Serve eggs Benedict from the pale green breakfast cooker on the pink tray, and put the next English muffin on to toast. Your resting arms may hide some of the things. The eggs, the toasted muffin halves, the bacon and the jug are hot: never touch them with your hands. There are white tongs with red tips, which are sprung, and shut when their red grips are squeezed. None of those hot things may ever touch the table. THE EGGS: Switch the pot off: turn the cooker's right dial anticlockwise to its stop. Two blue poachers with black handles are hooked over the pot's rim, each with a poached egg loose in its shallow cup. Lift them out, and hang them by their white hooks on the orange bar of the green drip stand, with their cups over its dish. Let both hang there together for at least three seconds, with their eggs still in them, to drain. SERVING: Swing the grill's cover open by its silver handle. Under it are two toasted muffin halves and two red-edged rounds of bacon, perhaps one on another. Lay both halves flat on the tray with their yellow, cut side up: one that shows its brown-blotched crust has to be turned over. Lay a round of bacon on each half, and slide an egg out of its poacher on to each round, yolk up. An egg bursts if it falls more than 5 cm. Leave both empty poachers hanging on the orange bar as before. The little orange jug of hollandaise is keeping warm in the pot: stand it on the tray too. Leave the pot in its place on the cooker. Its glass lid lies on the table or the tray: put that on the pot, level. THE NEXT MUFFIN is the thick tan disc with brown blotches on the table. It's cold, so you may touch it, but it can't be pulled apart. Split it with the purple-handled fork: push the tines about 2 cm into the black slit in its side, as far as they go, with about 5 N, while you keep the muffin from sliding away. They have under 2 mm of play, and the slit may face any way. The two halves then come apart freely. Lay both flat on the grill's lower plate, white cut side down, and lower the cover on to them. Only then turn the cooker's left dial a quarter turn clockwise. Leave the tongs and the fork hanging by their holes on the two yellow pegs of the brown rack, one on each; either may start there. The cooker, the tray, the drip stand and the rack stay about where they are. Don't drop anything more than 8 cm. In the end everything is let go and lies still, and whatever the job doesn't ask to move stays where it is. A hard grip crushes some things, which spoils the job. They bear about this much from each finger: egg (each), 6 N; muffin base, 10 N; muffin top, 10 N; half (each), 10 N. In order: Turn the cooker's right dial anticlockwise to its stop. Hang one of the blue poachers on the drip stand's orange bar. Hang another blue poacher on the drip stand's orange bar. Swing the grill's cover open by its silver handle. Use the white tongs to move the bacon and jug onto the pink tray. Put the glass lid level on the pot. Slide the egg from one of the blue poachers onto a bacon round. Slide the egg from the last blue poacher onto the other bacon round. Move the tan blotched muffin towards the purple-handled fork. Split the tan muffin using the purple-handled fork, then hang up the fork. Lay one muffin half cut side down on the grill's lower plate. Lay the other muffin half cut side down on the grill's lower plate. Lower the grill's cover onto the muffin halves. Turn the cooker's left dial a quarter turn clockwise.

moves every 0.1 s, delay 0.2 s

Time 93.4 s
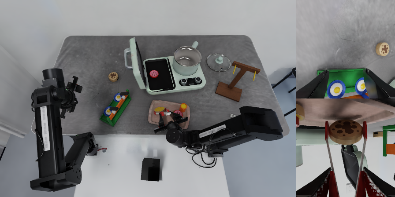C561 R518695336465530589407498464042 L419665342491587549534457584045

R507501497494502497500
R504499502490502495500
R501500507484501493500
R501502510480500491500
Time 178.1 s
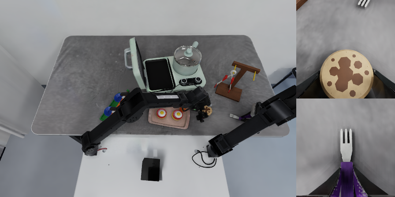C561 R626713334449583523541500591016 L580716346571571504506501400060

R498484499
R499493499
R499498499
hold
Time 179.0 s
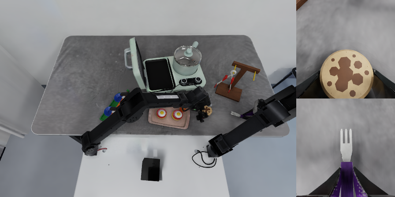C561 R622708335447582521539501592015 L580716346571571504506501400060

R470514508500494498490
R477514507500497499490
R484510506
R487506506
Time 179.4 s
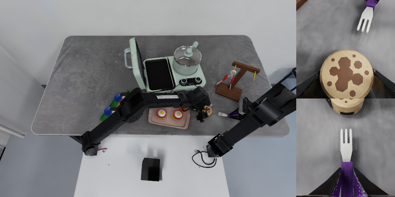C561 R609712337446583515528501596015 L580716346571571504506501400060

R493502504
R498501503
hold
hold
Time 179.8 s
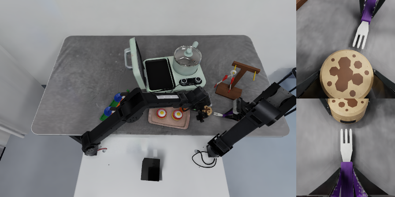C561 R604714339446583514527501596015 L580716346571571504506501400060

hold
R497501503501501499490
R494500504501502498490
R495500503
R499500502
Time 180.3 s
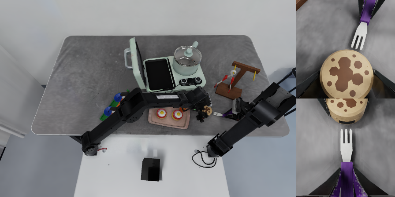C561 R603715339447583515528501596015 L580716346571571504506501400060

hold
hold
hold
R497500501
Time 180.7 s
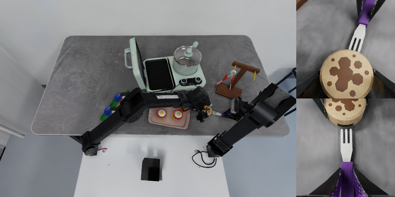C561 R603715340448584516529500596015 L580716346571571504506501400060

R493500502499499499490
R491500502
R491500502
R495500501
R499500501
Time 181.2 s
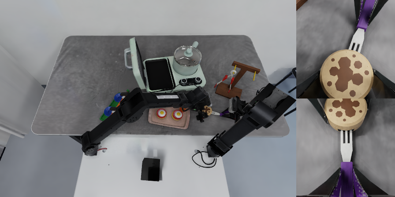C561 R600715340448584515528501596015 L580716346571571504506501400060

R500500501
hold
R497500501
R495500502
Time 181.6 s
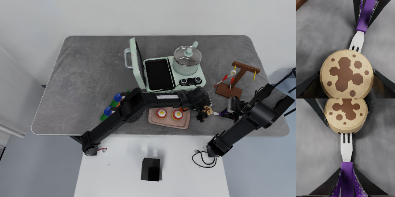C561 R599715341448584514528501596015 L580716346571571504506501400060

R493500502
R493500503
R491500503
R490500503
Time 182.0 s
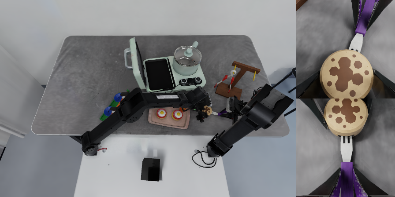C561 R598715341449585514528500596015 L580716346571571504506501400060

R493500502
R494500502
R495500501
R495500501
